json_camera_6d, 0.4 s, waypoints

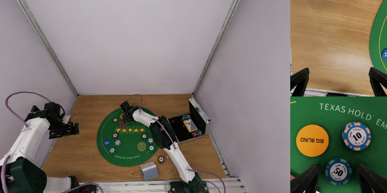R -129 176 938, -21 28 93, 91 -29 30, 55. L -453 224 690, -4 57 82, 98 -14 15, 88. Camera 817, 1 -69 -72
{"right": {"position": [-0.129, 0.176, 0.938], "rotation": [-0.359, -0.913, 0.195, 0.908, -0.294, 0.297], "gripper": 0.055}, "left": {"position": [-0.453, 0.224, 0.690], "rotation": [-0.199, -0.811, 0.551, 0.979, -0.139, 0.149], "gripper": 0.088}}

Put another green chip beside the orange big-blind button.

{"right": {"position": [-0.126, 0.154, 0.911], "rotation": [-0.367, -0.910, 0.195, 0.905, -0.300, 0.302], "gripper": 0.056}, "left": {"position": [-0.453, 0.224, 0.690], "rotation": [-0.199, -0.811, 0.550, 0.979, -0.139, 0.148], "gripper": 0.088}}
